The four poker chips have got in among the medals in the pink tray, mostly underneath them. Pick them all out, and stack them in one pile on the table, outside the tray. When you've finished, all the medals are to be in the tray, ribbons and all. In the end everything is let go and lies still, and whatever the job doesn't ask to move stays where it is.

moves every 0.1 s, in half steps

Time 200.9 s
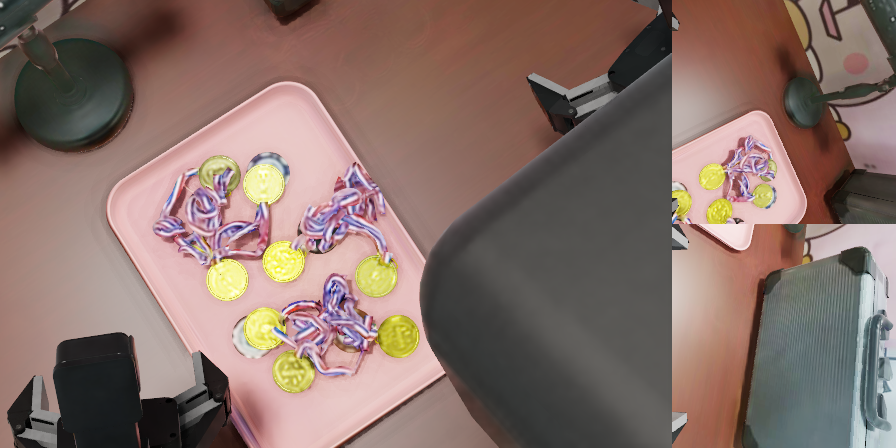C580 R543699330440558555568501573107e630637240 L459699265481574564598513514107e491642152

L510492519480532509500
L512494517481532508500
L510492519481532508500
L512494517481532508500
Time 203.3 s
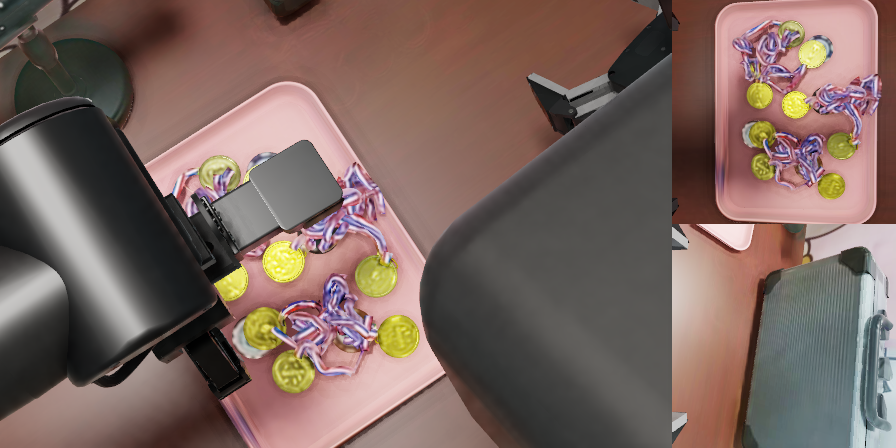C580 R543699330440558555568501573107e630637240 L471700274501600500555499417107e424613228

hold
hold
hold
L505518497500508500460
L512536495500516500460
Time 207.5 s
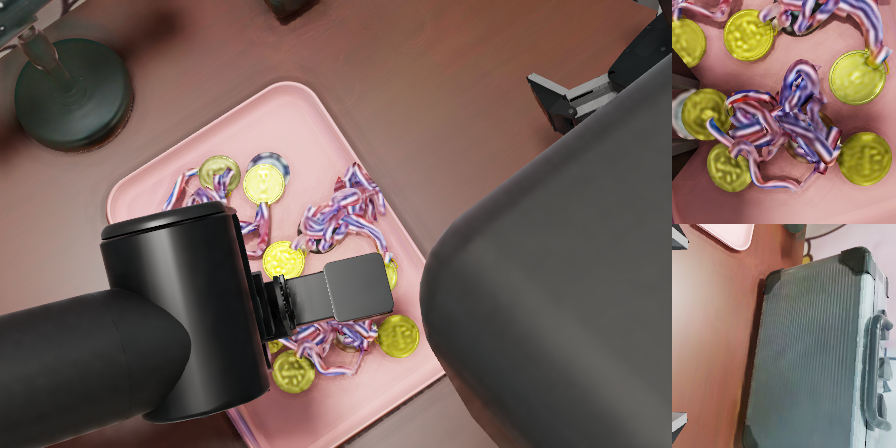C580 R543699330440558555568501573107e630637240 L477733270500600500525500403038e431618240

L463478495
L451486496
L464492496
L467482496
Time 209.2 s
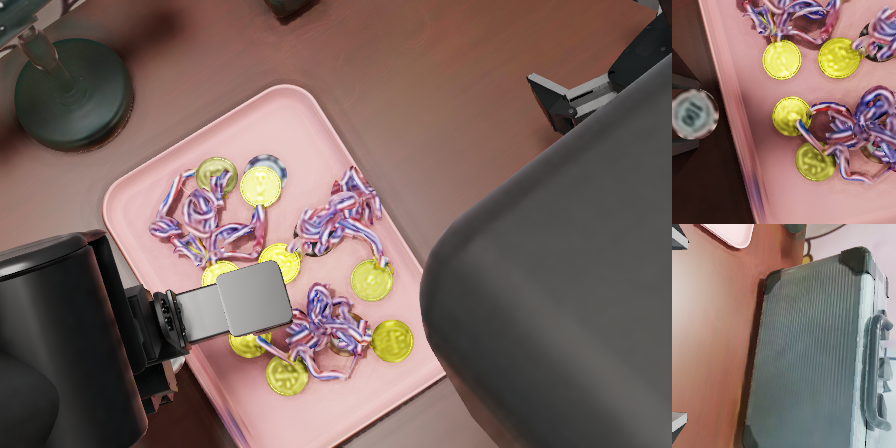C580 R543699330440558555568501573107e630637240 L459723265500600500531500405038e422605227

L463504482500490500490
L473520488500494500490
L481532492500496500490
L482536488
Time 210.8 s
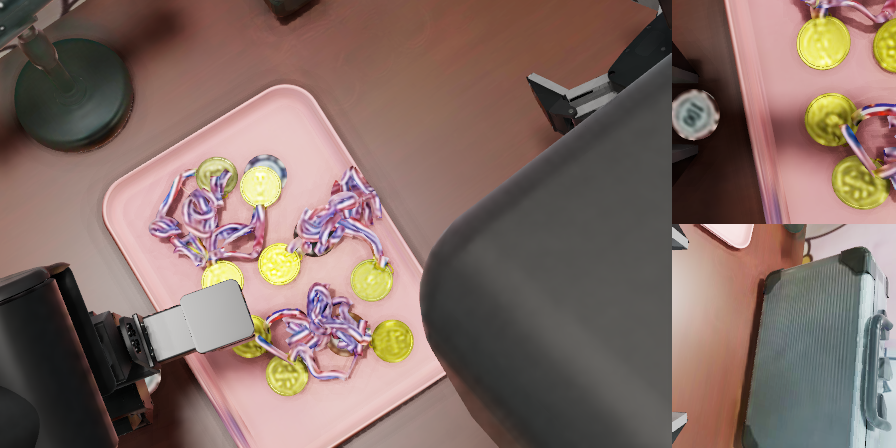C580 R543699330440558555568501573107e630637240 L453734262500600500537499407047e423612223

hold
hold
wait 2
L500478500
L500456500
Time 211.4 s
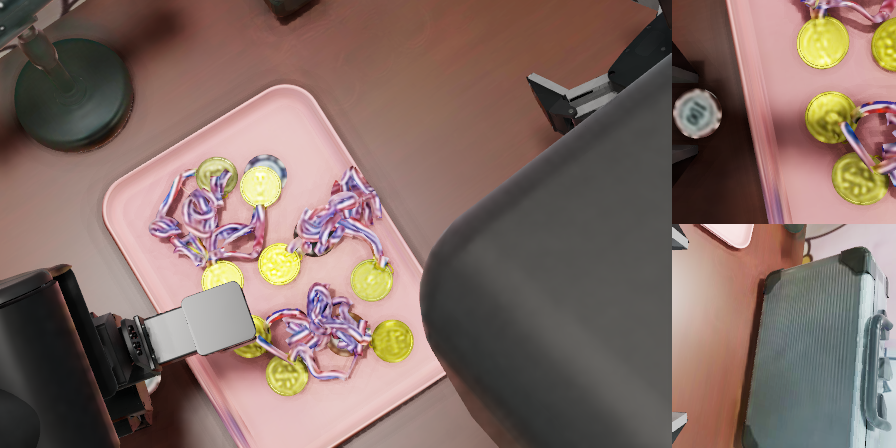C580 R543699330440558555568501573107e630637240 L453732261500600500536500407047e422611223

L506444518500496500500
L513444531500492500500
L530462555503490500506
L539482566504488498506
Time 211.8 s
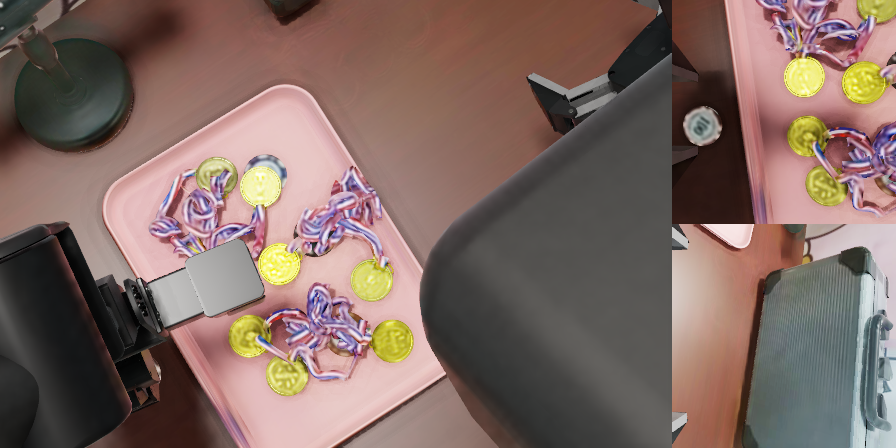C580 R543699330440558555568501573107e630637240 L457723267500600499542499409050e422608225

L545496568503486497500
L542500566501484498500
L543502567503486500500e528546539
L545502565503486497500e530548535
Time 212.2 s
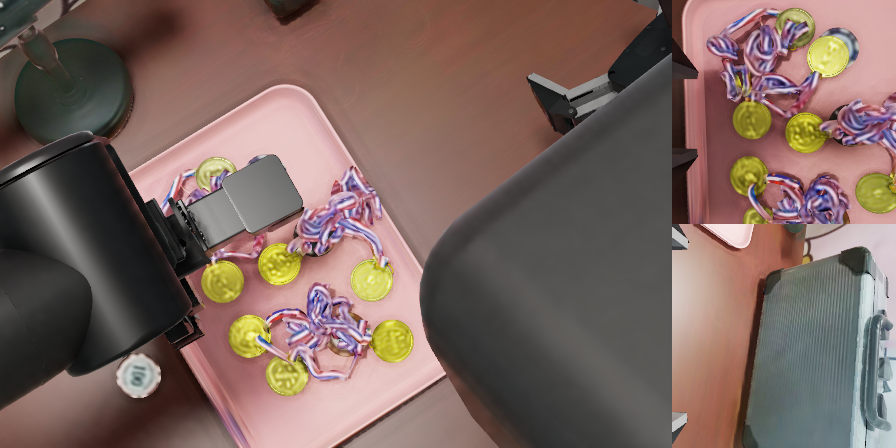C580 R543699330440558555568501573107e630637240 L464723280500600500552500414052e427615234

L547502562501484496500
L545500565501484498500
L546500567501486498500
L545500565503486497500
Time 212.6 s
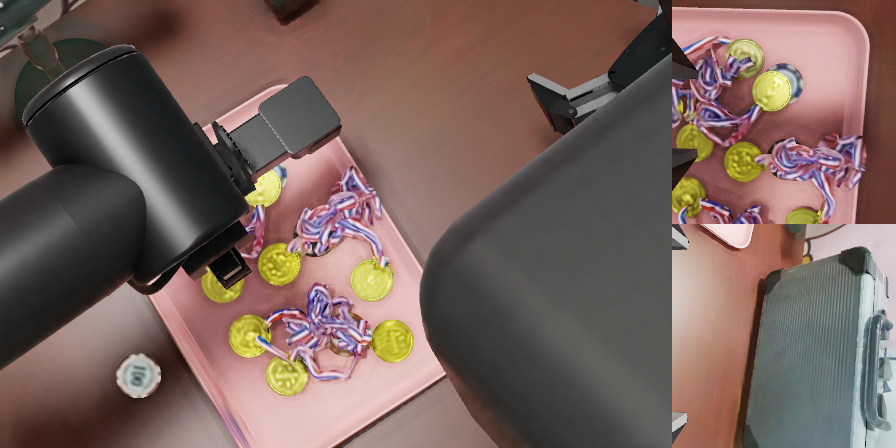C580 R543699330440558555568501573107e630637240 L473723292501600501561500420052e434623242

L541500560503486497500
L536500550501486498500
L531500541501490498500
L525500533501492498500
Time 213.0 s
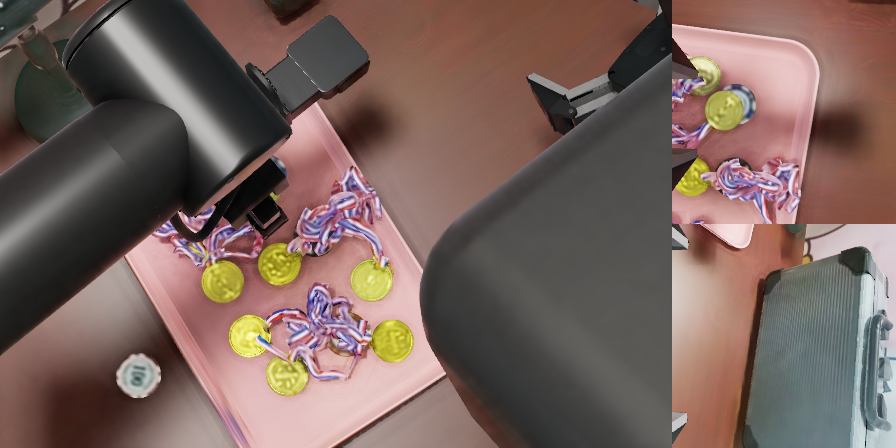C580 R543699330440558555568501573107e630637240 L479723301502600502567500426052e441627248

L518500528500494500500
L515500523500494500500e515494526
L513500519e512490523
L502498520502496501500
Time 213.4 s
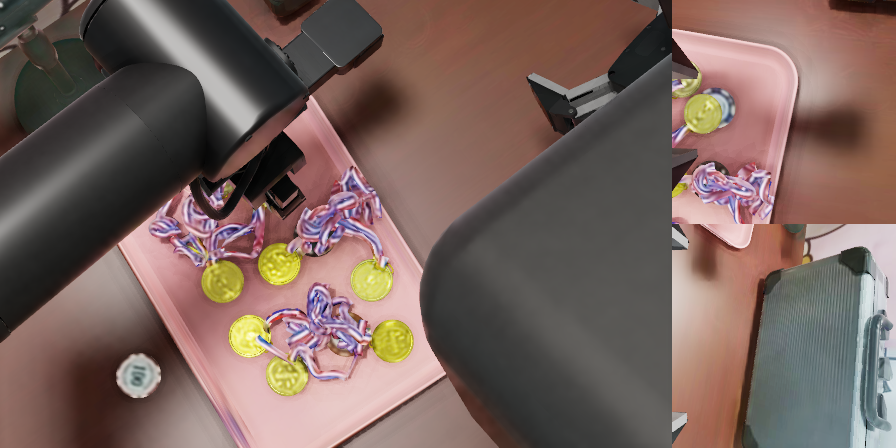C580 R543699330440558555568501573107e630637240 L482723305502600502569500428052e444627252

L504498514
L505498512
L508500512500498500500
L509500515501496498500
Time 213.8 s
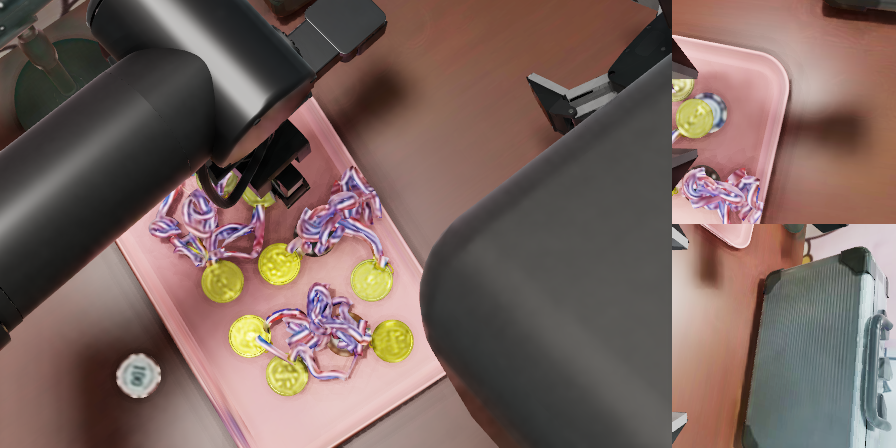C580 R543699330440558555568501573107e630637240 L483723307502600502570500429052e445627253

L507500511e504488514
L503500505e501486511
L495496506
L497498503
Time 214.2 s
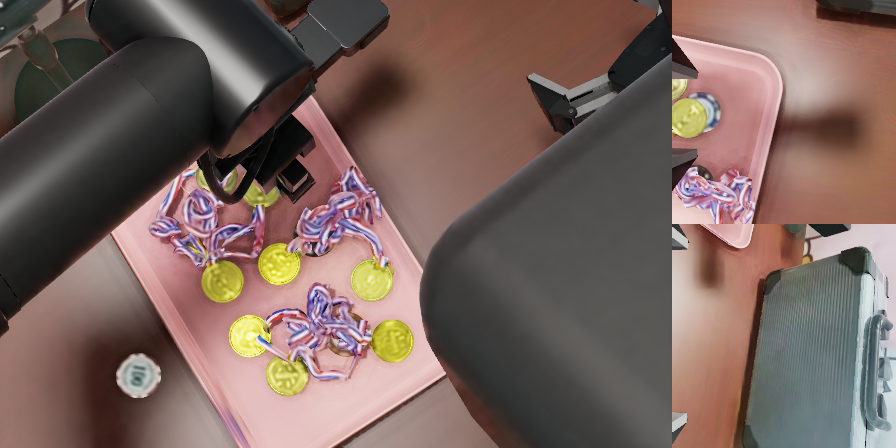C580 R543699330440558555568501573107e630637240 L483723308503600502571500430052e446626255

hold
hold
hold
hold
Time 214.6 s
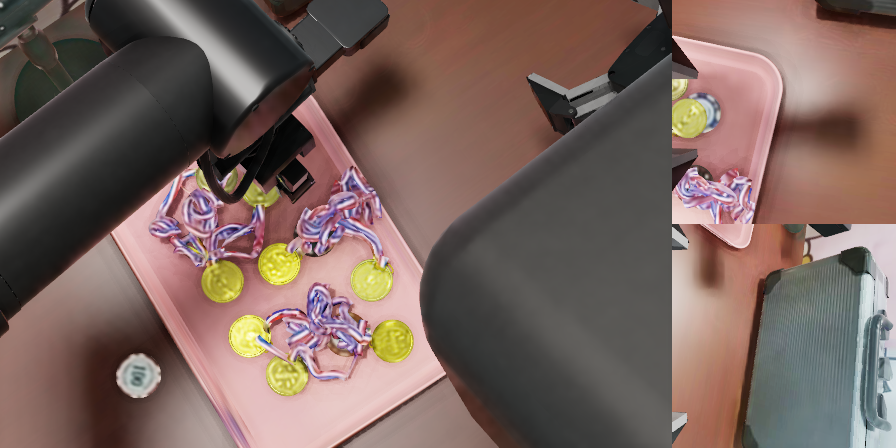C580 R543699330440558555568501573107e630637240 L483723308503600502571500430052e446626255

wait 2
L500522500
L500544500
L504556493
L505556491
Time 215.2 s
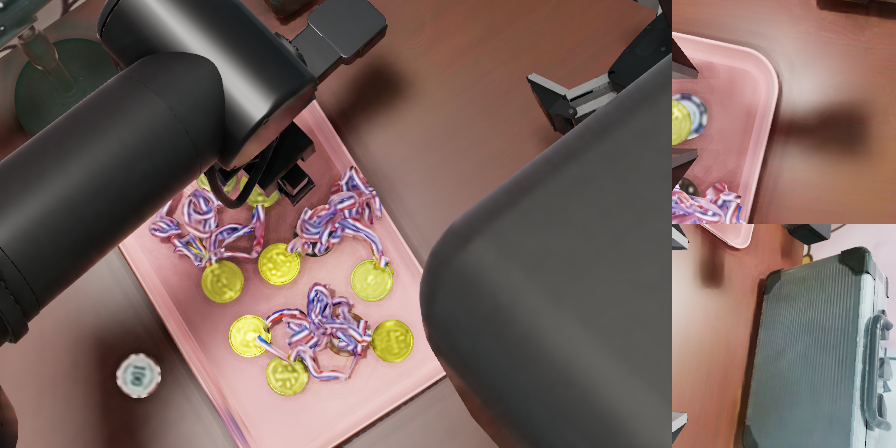C580 R543699330440558555568501573107e630637240 L483731309503600503571500430052e448628255

L504534493497500500475
L501514493497500500475
L501502498500500500482
L501502498500500500490
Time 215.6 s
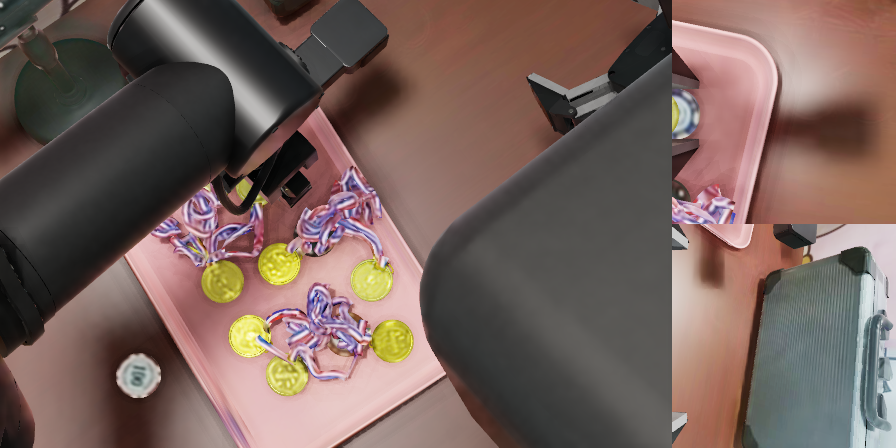C580 R543699330440558555568501573107e630637240 L484734308503600502571500430038e450630255

L500502497500500500490
L500502497500500500490
L503490505
L505476512
L513472529
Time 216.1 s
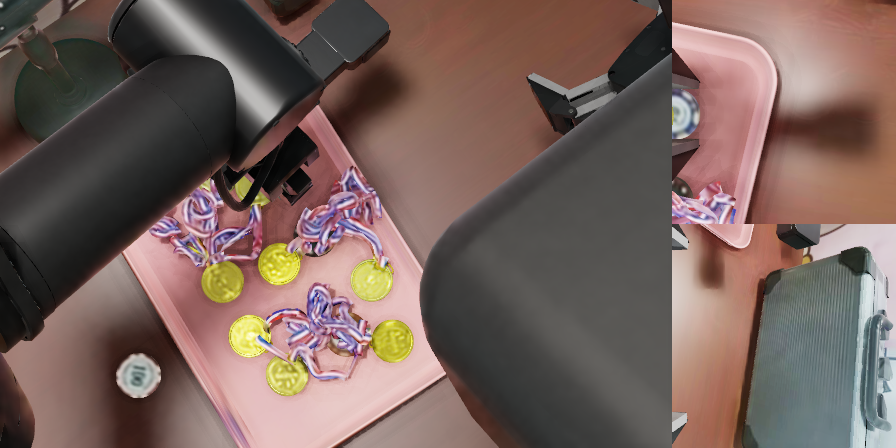C580 R543699330440558555568501573107e630637240 L484732309502600502571499430038e450629256

L517476542
L517476545
L514470543
L510462535
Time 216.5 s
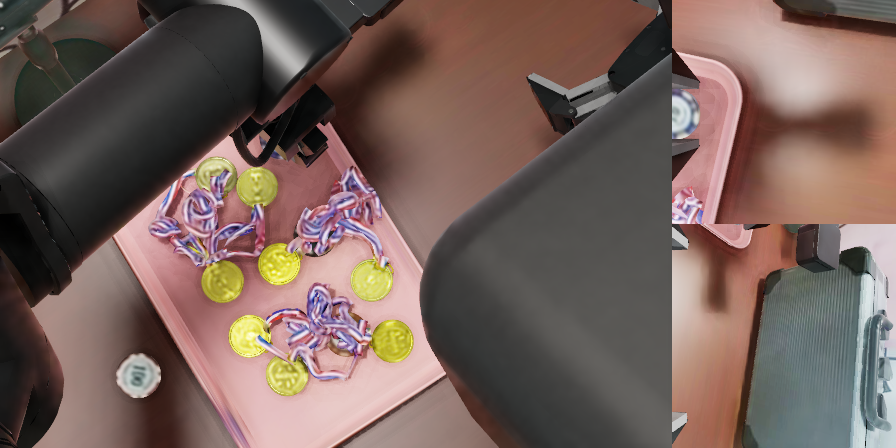C580 R543699330440558555568501573107e630637240 L487727316503600502571500430038e454627261

L507456524
L503470513
L504486508
L502496501
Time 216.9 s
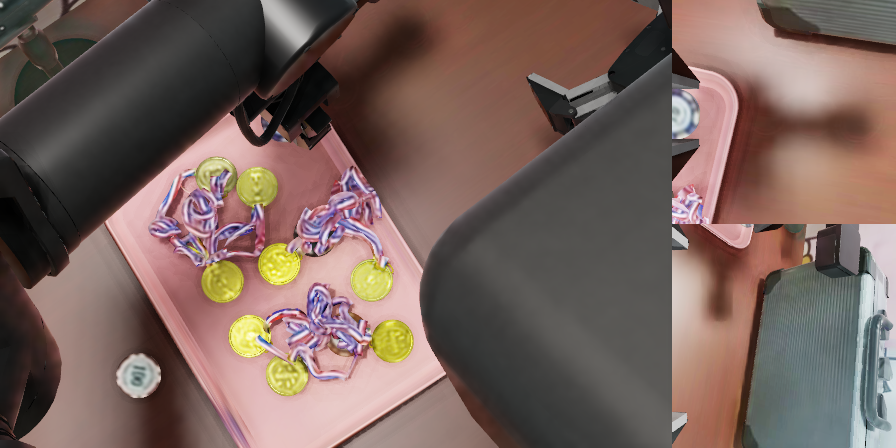C580 R543699330440558555568501573107e630637240 L488723318503600502571500430038e453624262

L502496501
L502496501
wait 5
L490500481500504500490
L478500461500508500490
L463502444499512502490
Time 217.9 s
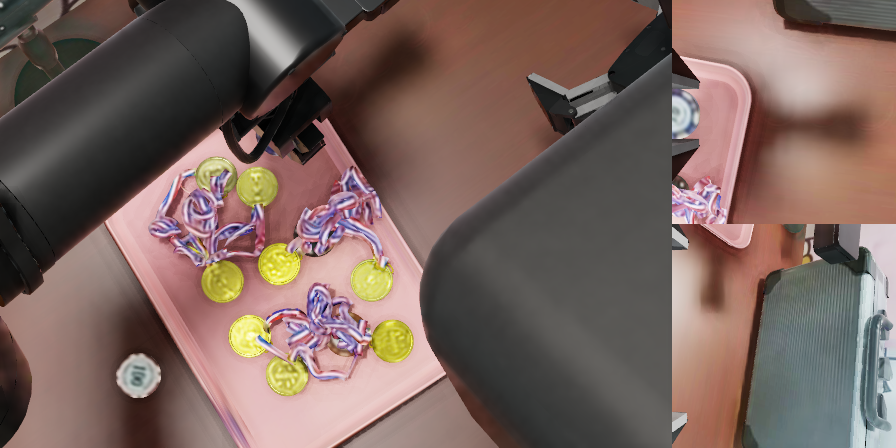C580 R543699330440558555568501573107e630637240 L486722313503600502568500427038e449623259

L460502439499514502490
L458502434500514500490
L458502432500512500490
L458502432499512502490
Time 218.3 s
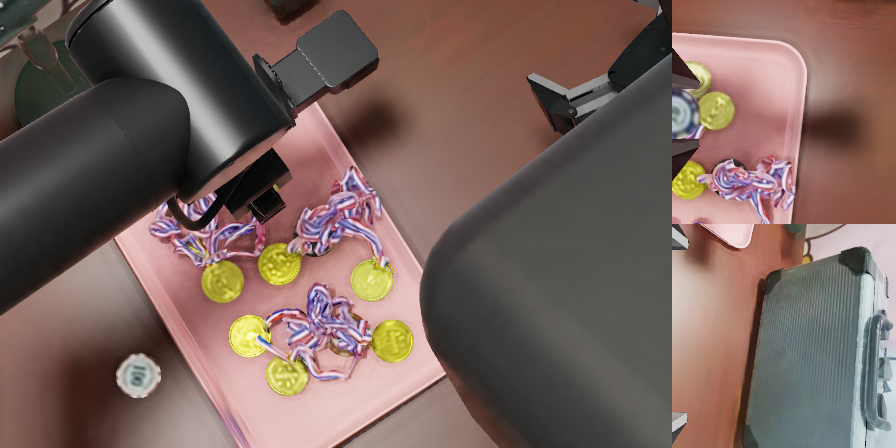C580 R543699330440558555568501573107e630637240 L479722301503600502561500421038e439620251

L461502434499514502490
L459500433498514499490
L458500432498512499490
L458500432499512502490
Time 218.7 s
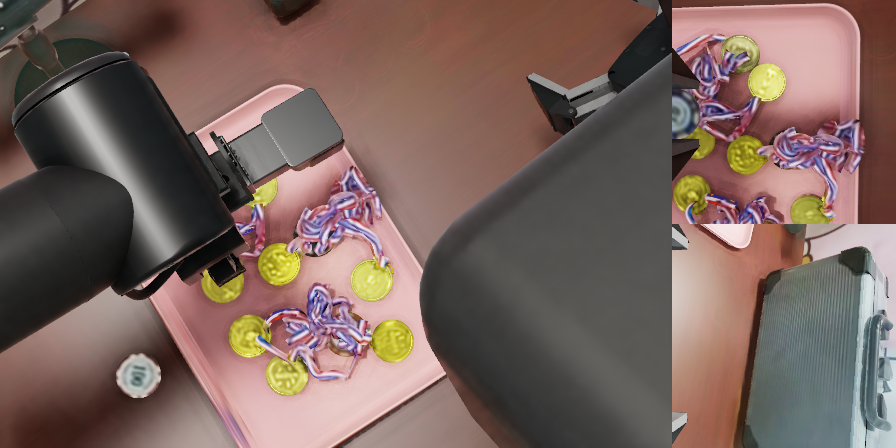C580 R543699330440558555568501573107e630637240 L471722288503600502553500415038e431615241

L461502431499514502490
L461502431499514502490
L458500432499512502490e470478439
L461500431498512499490e471478437
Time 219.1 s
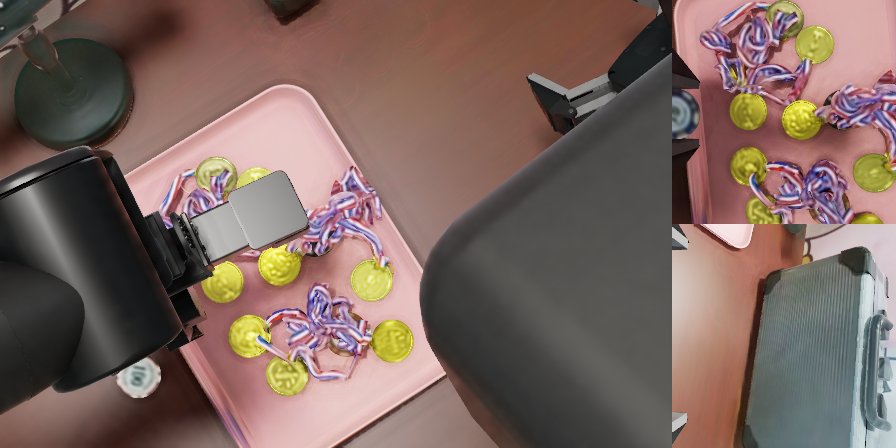C580 R543699330440558555568501573107e630637240 L464722276503600502544501410038e425611232

L463502428498512499490
L476500454497506500490
L479510462497504500490
L481520466500508500490
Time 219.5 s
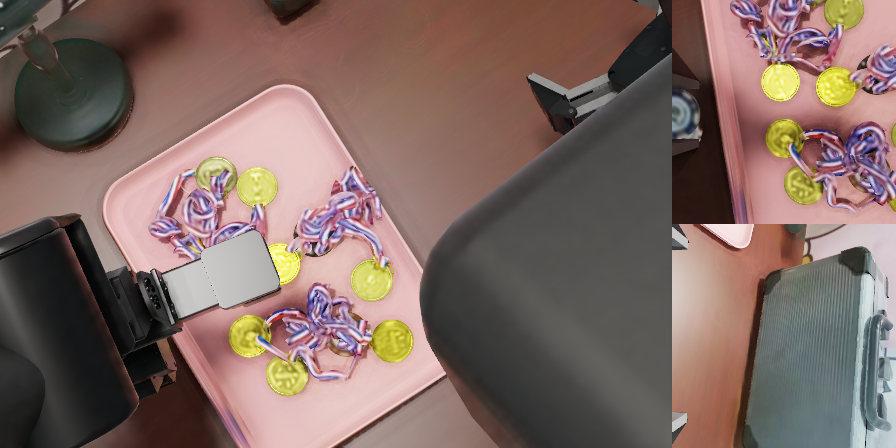C580 R543699330440558555568501573107e630637240 L459723268503600502538500408038e422607225

L479522459497506500490
L488524477
L492528491
L498528493
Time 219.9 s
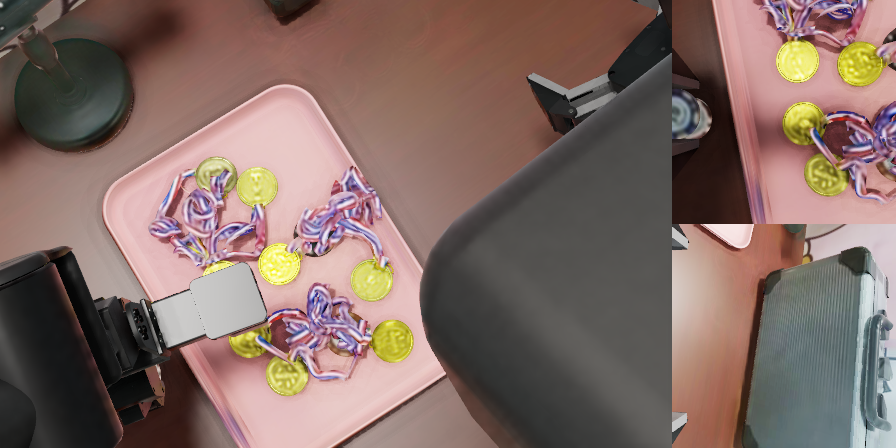C580 R543699330440558555568501573107e630637240 L457728264503600501537500407038e422608223

L499524494
L498520496
L498514496
L501514496
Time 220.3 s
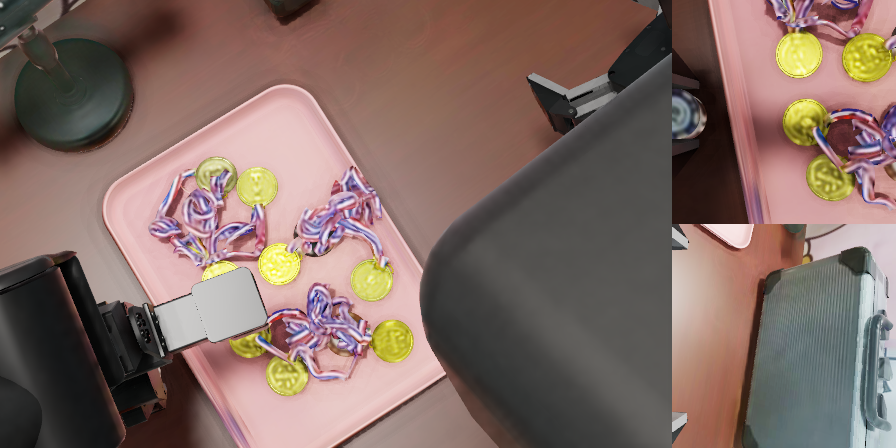C580 R543699330440558555568501573107e630637240 L457731264503600501537500407038e422610223

L500516497
L500516497
L498512499
L500508497500500500514
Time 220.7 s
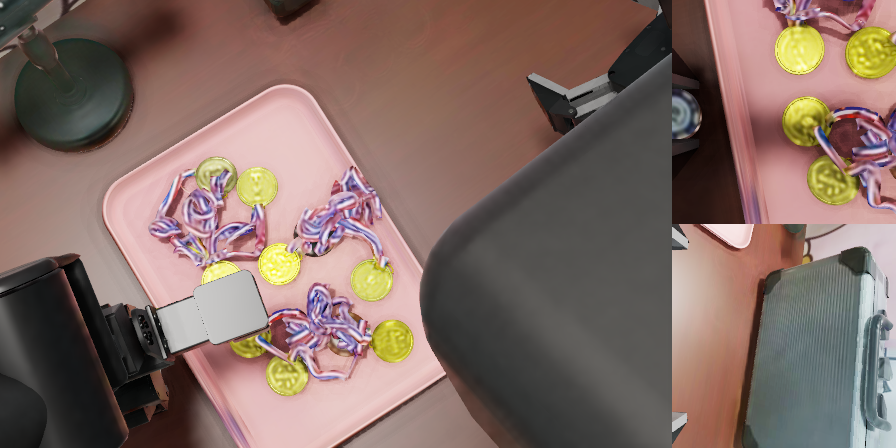C580 R543699330440558555568501573107e630637240 L457733263503600501537499407039e423612224

L500504500500500500511
L498502499500500500508
hold
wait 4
L501480498
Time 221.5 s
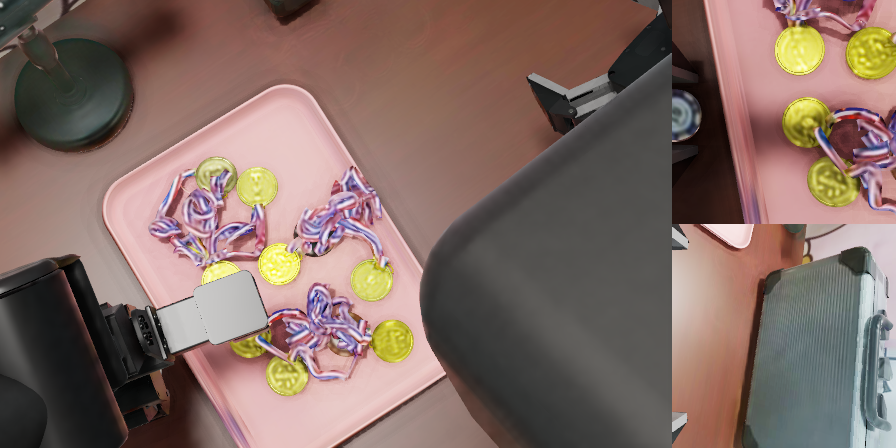C580 R543699330440558555568501573107e630637240 L457733263503600501537500407047e423611224

L501460498
L514446511500504500500
L523446522
L541464539502508501495
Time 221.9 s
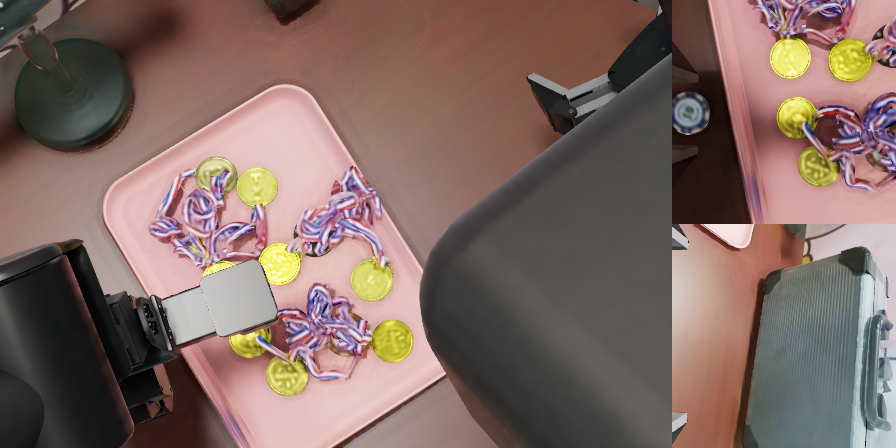C580 R543699330440558555568501573107e630637240 L460724265503600500536499407047e422608225

L551482548502512501495
L560494547502512501500
L561498545500512500500e526530550
L560500547500512500500
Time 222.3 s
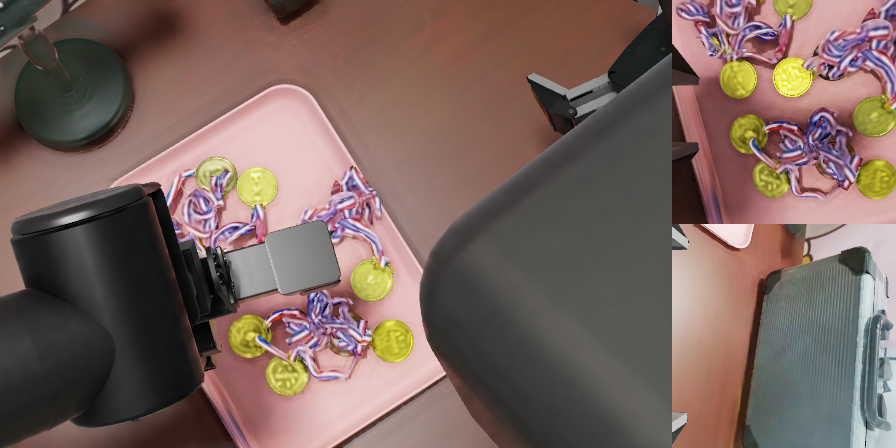C580 R543699330440558555568501573107e630637240 L470723274501600500528499404043e426611235

L561500545500510500500
L538500526
L534500525500506500500
L532500524499506502500
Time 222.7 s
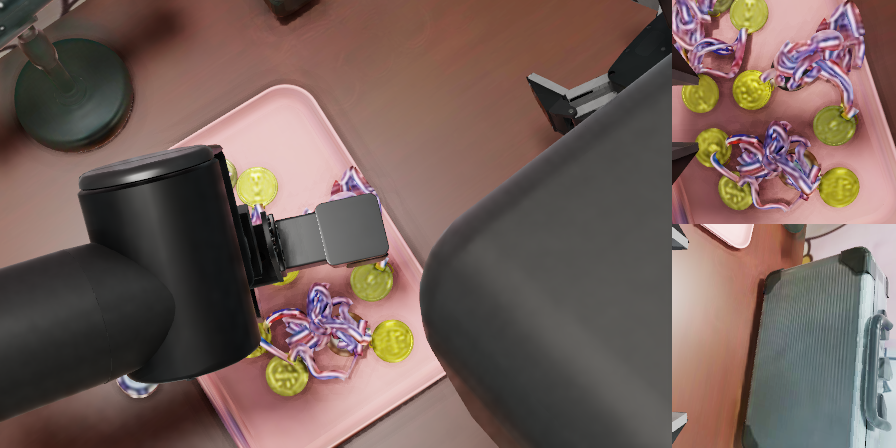C580 R543699330440558555568501573107e630637240 L477723280501600499524499403043e430614242

L538498529502506501500
L523500516
L520500514500504500500
L519500515
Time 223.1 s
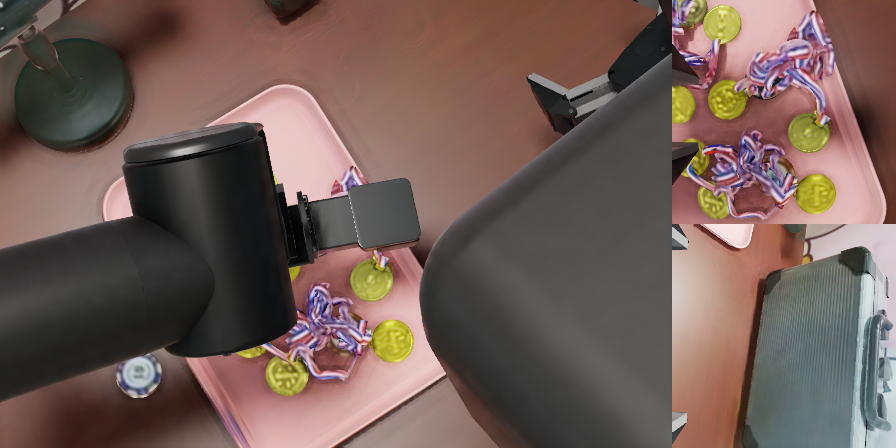C580 R543699330440558555568501573107e630637240 L482723283500600499521499402043e434616247

L520498517
L515498513500502500500
L515498510
L509498508
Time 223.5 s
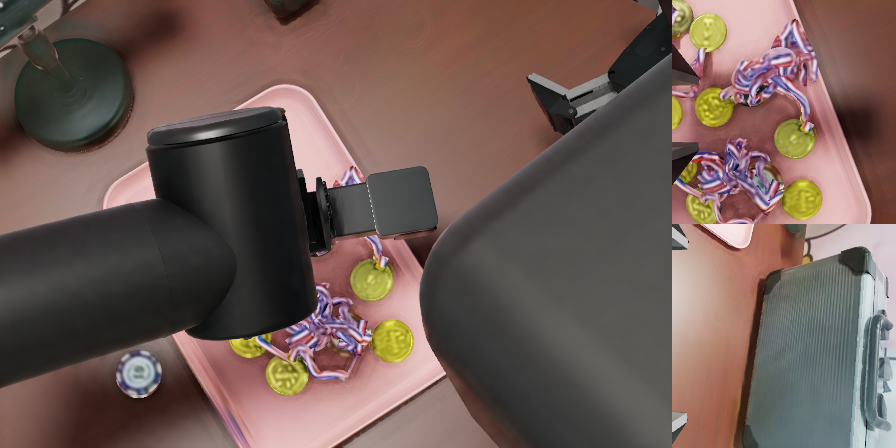C580 R543699330440558555568501573107e630637240 L485723285500600499520499402043e436616250

L509498508500502500500
L511500509
L514500511500504500500
L511498506
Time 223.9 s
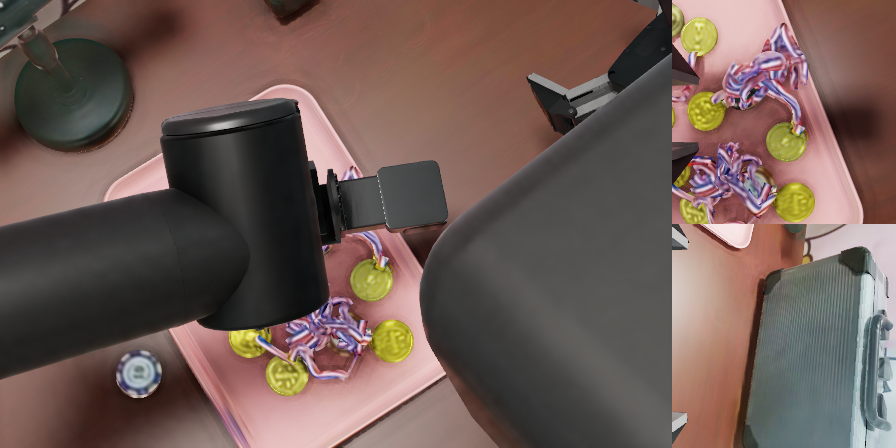C580 R543699330440558555568501573107e630637240 L486723287500600499518499402043e437617251

L505498504
hold
hold
L500516500
L500534500
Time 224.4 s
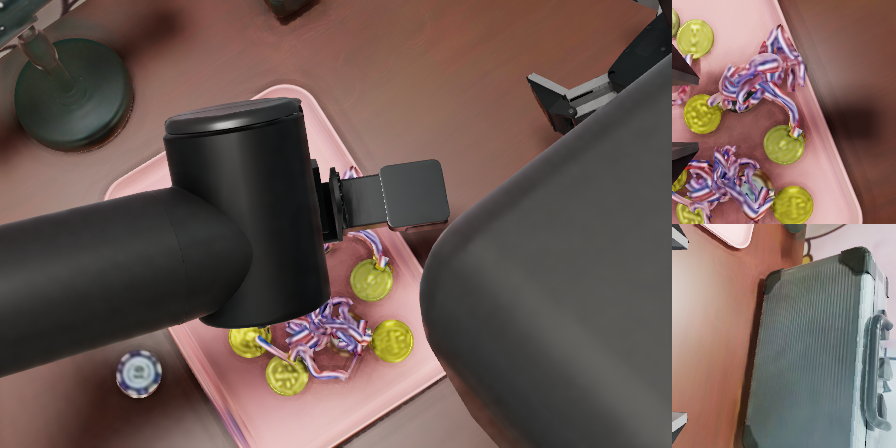C580 R543699330440558555568501573107e630637240 L486725287500600500518500402043e438617251

L500544497
L503544497
L497532497
L491522495
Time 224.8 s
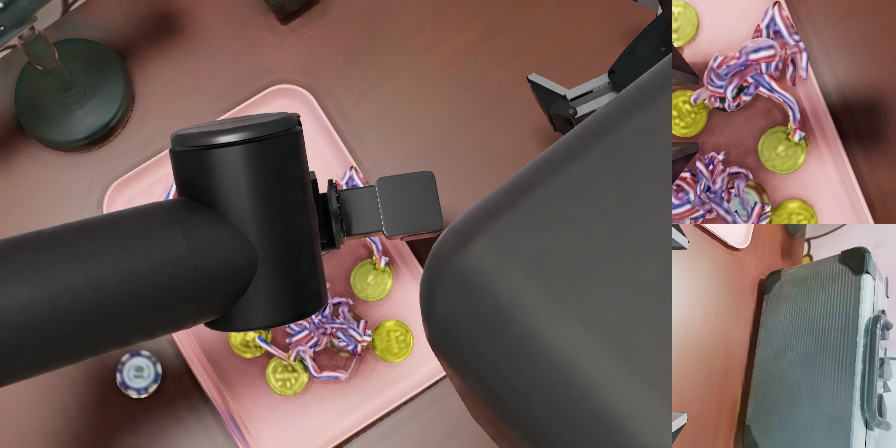C580 R543699330440558555568501573107e630637240 L486732287500600499518499402043e440621251

L491516498e497514487
L497514497e500518487
L503510497500498500483
L501504498500498500483
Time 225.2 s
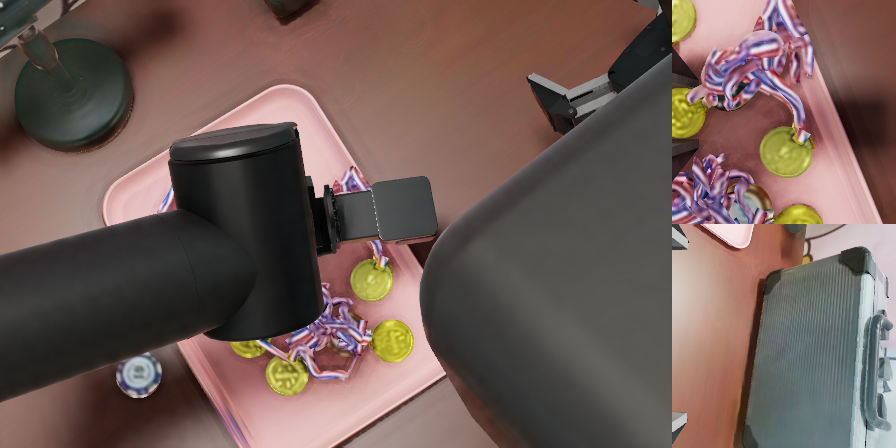C580 R543699330440558555568501573107e630637240 L485734287500600500518500402037e440623250

L500500500500500500488
L500500497500500500492
L500500497500500500492
L500502497500500500492
L500476497
L501450498
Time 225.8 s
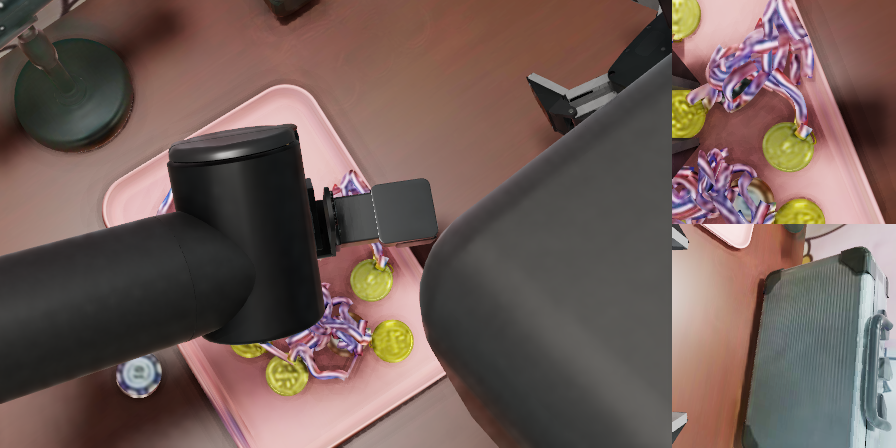C580 R543699330440558555568501573107e630637240 L485731285499600499518499402035e439622249

L501432506
L500432510
L498458509
L499482507
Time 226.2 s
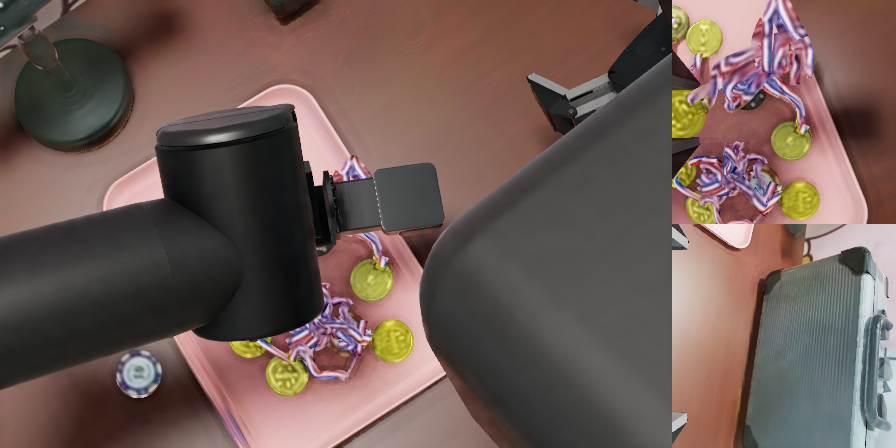C580 R543699330440558555568501573107e630637240 L485722286500600500518500402035e436617249

L500496503
L500498503
L500498503
L500498503
L500498503
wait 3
L484500484500498500490
L467502470500496500490
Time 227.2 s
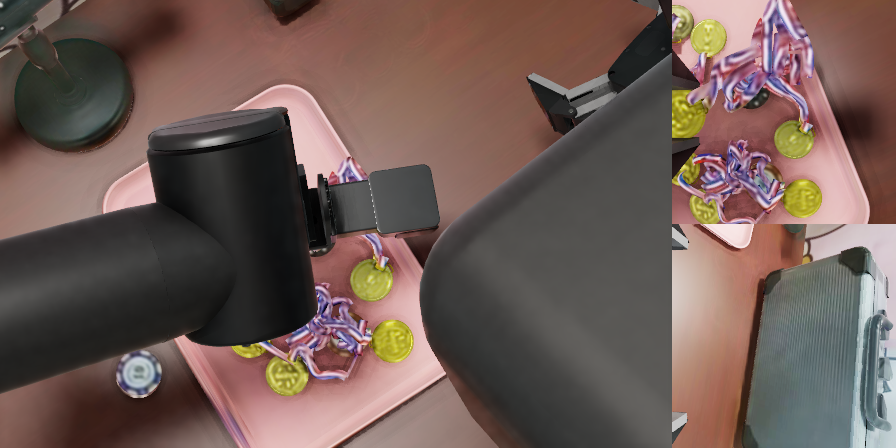C580 R543699330440558555568501573107e630637240 L484721285500600500519500402035e435616247

L450504457500494500490
L445504450
L464504468
L469510472499496502490
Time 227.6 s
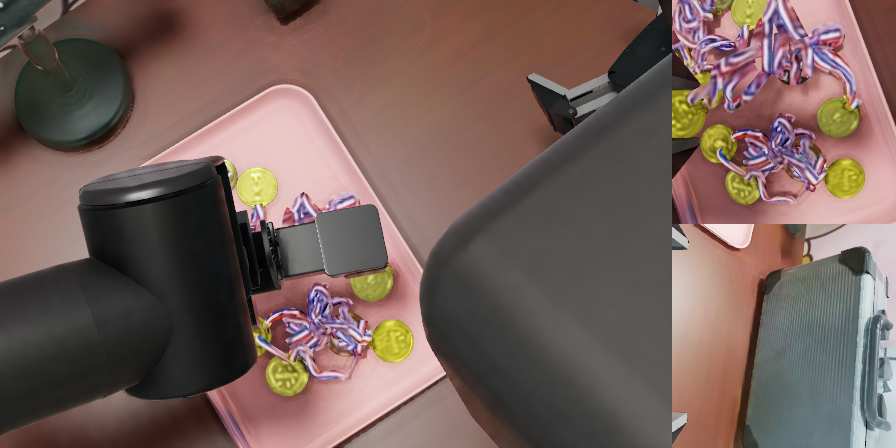C580 R543699330440558555568501573107e630637240 L475722278500600500521500402035e429614240

L470514473
L469514469500496500490
L483520483
L492526494
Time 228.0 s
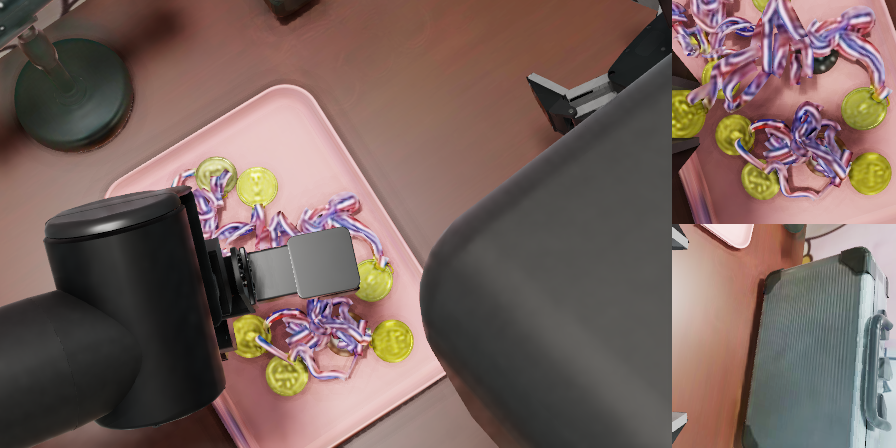C580 R543699330440558555568501573107e630637240 L471725274500600500523500403035e427614235

L498528496
L501524496
L501520498
L500514497
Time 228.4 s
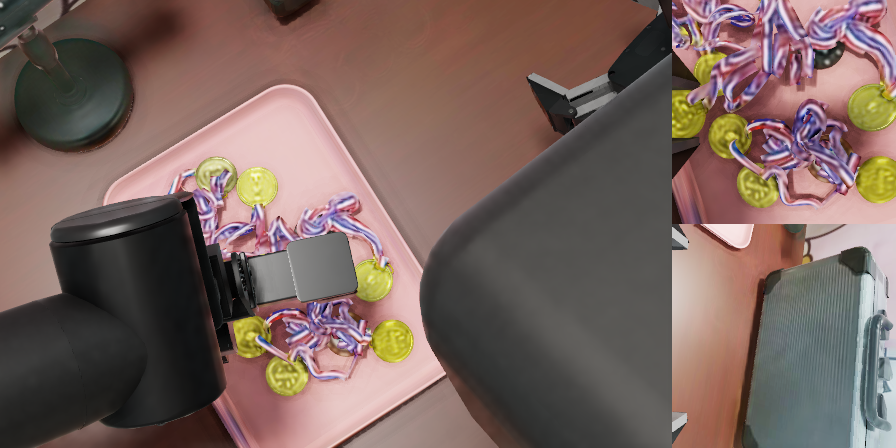C580 R543699330440558555568501573107e630637240 L471729274500600500523500403035e428616236

L501514498
L500516497
L500516497
L500512497
